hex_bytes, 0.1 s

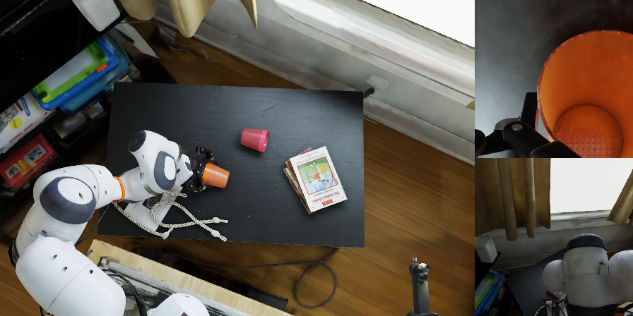R -106 1454 233, 55 82 -16, 27 0 96, 79. Camera 1485, -1 98 20, 100 2 0

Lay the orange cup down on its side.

800800800800800800000
